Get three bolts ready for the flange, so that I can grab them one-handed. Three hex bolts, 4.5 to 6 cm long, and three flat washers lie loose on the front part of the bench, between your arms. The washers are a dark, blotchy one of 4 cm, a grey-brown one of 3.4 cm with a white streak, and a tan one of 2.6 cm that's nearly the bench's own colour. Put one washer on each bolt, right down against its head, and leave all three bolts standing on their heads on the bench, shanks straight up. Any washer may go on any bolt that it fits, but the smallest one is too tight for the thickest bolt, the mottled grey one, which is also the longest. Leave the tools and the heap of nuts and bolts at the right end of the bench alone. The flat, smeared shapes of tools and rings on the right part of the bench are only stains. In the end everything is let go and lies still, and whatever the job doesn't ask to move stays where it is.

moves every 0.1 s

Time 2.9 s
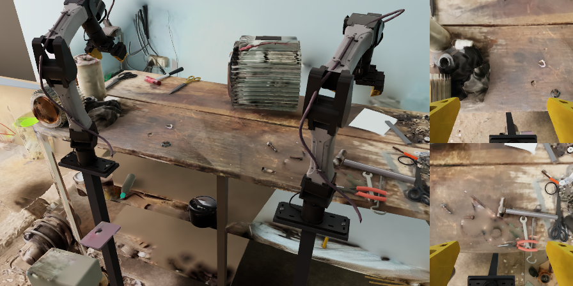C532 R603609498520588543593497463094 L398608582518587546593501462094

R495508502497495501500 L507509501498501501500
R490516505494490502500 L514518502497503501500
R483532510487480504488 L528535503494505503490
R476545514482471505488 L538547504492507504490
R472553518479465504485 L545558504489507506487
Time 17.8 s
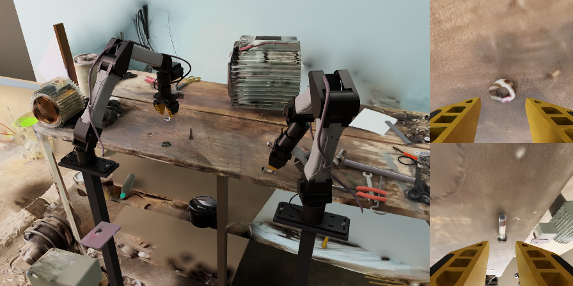C532 R547677499460591511472499404027 L445679602501600504582501443048

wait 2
L500505500
L500510500499500501500
L499512500
L500511500498500501500
L500508500
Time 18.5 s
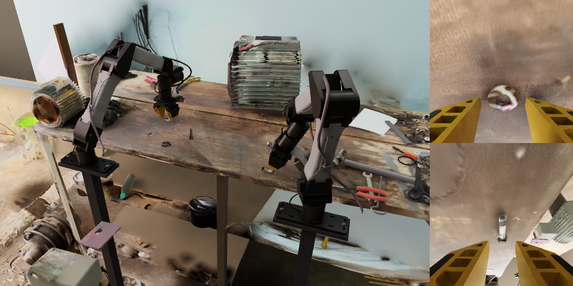C532 R547677499460591511472499404027 L445683602499600502582502443048

L501505501
L501502501
L501502501
L500501500499500500500
L500500499
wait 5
L501500500500500500481
L501500500500500500481
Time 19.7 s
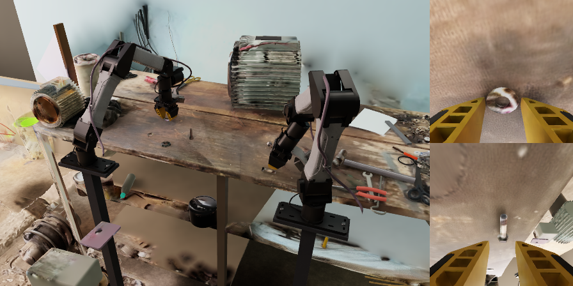C532 R547677499460591511472500404027 L445684602500600501582501443035

L500500500500500501491
L500500501500500501495
L500500501500500501495
L500500501501500500495
L503491497501501500505
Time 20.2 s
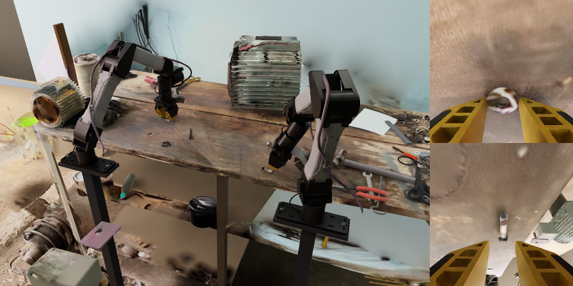C532 R547677499460591511472500404027 L445684602500600501582501443033

L504483492501503500500
L515474476502508499500
L525466462503513498500
L539458444504519497500
L546453435504522495500
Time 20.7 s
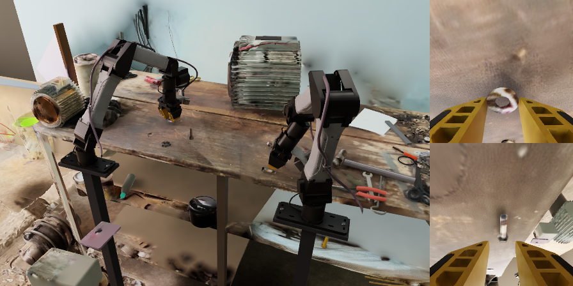C532 R547677499460591511472500404027 L452679589497600500573502432033

L545455432504523494500
L541459432504522494500
L535464439503519495500
L531466445502517495500
L522471460502512495500
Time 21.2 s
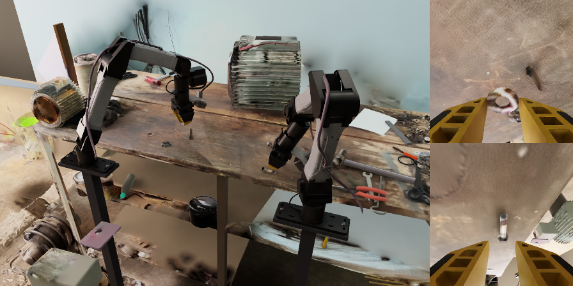C532 R547677499460591511472500404027 L467670564499600502551502414033

L519471471503509494500
L517477484503505492500
L517483491504504491500
L513484495503502492500
L510484495503501493500
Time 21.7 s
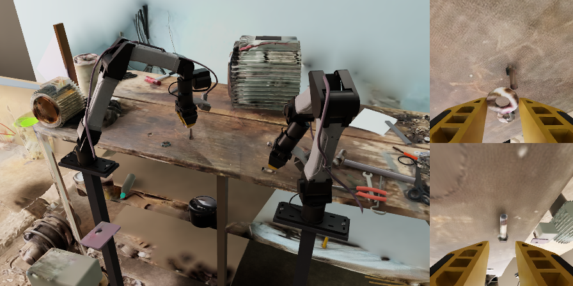C532 R547677499460591511472500404027 L471669559500600503546502411033

L507484494502501494500
L506484494502501494500
L506484494502501494500
L506484494502501495500
L504486495501501496500
L502491497501500497500
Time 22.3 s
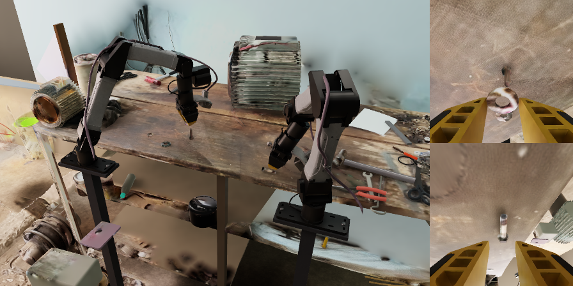C532 R547677499460591511472500404027 L473666558504600505545502411033

L500496499
hold
hold
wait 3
L505503499500501499500
L509505499501502498500
